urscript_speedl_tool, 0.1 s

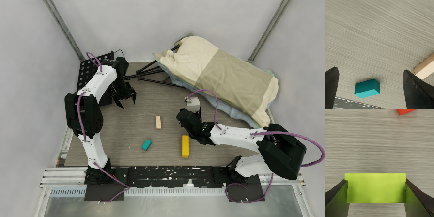R 114 779 388, -3 54 84, 100 -4 6, 50. L -204 739 447, 0 100 -1, 86 1 51, 62. Camera 854, -3 87 49, 100 3 0

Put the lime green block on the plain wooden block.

speedl(in_tool([0.003, -0.078, 0.018, 0.17, -0.02, -0.07]), a=5) # right
rq_move(141) # right
speedl(in_tool([0.000, 0.000, 0.000, 0.00, 0.00, 0.00]), a=5) # left
rq_move(73) # left
